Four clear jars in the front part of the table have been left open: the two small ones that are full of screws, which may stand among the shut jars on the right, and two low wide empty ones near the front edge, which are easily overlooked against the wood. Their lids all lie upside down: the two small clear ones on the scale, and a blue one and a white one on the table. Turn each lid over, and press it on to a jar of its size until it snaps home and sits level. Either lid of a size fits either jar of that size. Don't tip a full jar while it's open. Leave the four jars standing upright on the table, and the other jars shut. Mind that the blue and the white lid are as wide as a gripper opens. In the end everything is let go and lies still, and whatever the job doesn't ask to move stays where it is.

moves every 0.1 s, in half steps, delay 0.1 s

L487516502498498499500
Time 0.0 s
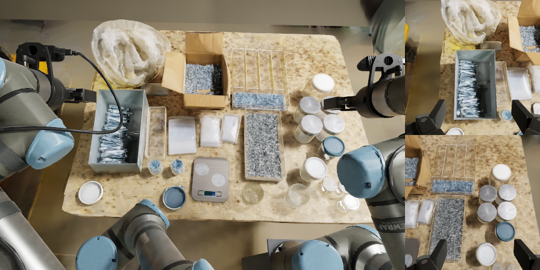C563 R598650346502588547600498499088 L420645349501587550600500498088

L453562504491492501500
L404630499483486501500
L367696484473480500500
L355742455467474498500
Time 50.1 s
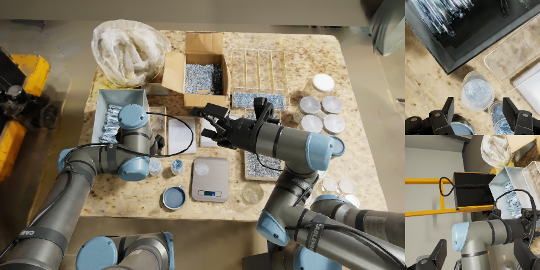C563 R497649334416533543529594485088 L458728336500600500559500580068

L499480502
L499492502
hold
hold
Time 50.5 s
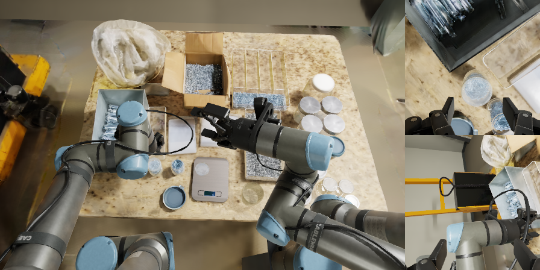C563 R497649334416533543529594485088 L458724336500600500559500580068

L511510478500502500500
L534536425500510500500
L559570359500518500500
L563594318500524500500
L550596325500524500500
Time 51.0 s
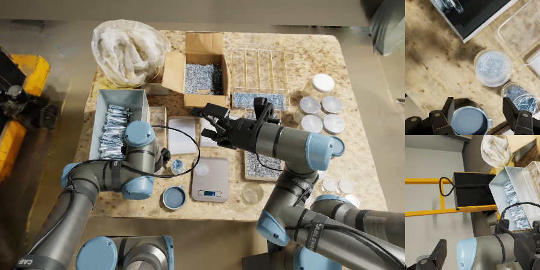C563 R497649334416533543529594485088 L465732320500600500565500576068

L529574373500518500500
L513536439500508500500
L503510484
hold
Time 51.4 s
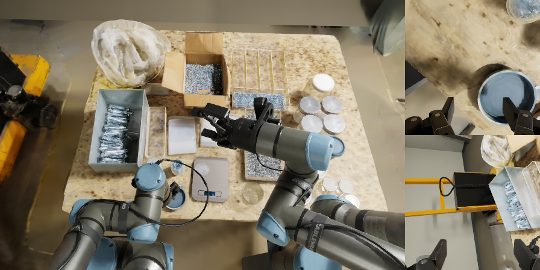C563 R497649334416533543529594485088 L470744300500600500572500569068

hold
hold
L500504500500500500460
L502508501500500500460
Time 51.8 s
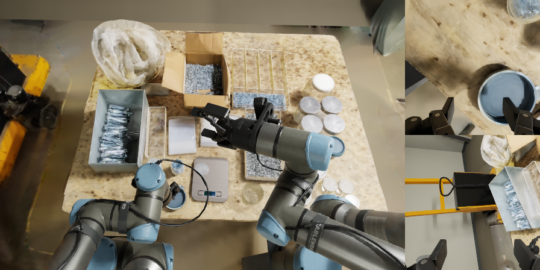C563 R497649334416533543529594485088 L470744300500600500572500569068

L502512501500500500460
L501512498500500500473
L501510498500500500488
L501508498
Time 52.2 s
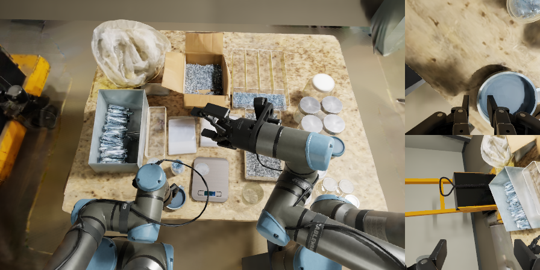C563 R497649334416533543529594485088 L470745300500600500572500569026

L501506498
L501506498
L501508498
L501508496
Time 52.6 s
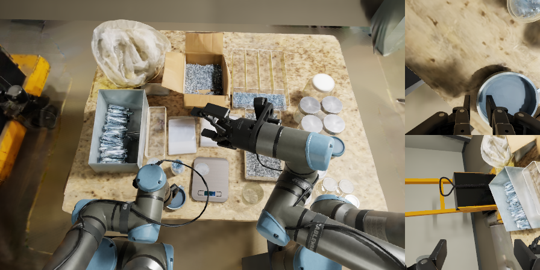C563 R497649334416533543529594485088 L470746300500600500572500569025

L499508496
L499506497
L499508497
L501508498
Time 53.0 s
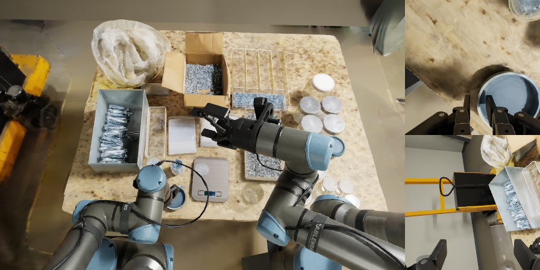C563 R497649334416533543529594485088 L470747300500600500572500569025

L501508498
L501508498
L501508498
L499508497
